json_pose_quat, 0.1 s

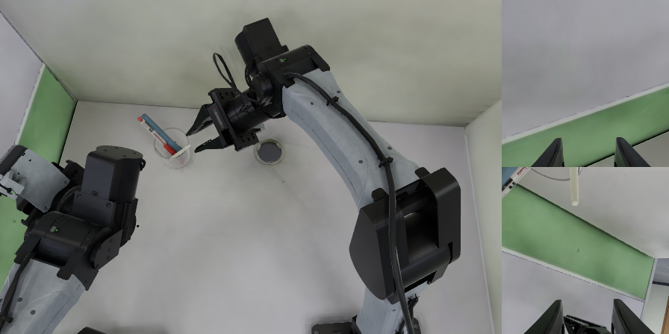R 345 53 196, -13 80 -59, -86 -38 -33, 29. L 266 302 245, 49 83 -26, 86 -51 -1, 30. Camera 63 -19 765, 37 -2 -93, -7 -100 0
{"right": {"position": [0.345, 0.053, 0.196], "rotation": [0.359, -0.784, 0.426, 0.276], "gripper": 0.029}, "left": {"position": [0.266, 0.302, 0.245], "rotation": [0.306, -0.690, -0.391, -0.527], "gripper": 0.030}}

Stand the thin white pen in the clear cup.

{"right": {"position": [0.339, 0.050, 0.201], "rotation": [0.358, -0.787, 0.420, 0.277], "gripper": 0.030}}
